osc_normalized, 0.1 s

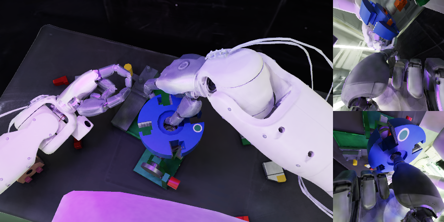R 429 66 231, -17 19 -97, -74 -67 0, 51, tips -50 -64 202, -48 -126 203, -21 -75 99, -2 -79 92, 15 -87 82. L 456 151 244, 16 -99 -4, 98 16 10, 0, tips -37 93 188, -38 99 190, -20 75 102, 0 77 96, 19 83 84. Camera 187 3 796, 38 9 -92, 24 -97 0

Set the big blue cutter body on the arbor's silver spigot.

[0.005, 0.008, -0.003, 0.000, 0.000, 0.000, 0.88, 0.000, 0.000, 0.000, 0.000, 0.000, 0.000, 0.000, 0.000, 0.000, 0.000, 0.000, 0.000, 0.000, 0.000, 0.000, 0.001, 0.002, 0.002, 0.000, 0.000, 0.000, 1.00, 0.000, 0.000, 0.000, 0.000, 0.000, 0.000, 0.000, 0.000, 0.000, 0.000, 0.000, 0.000, 0.000, 0.000, 0.000]
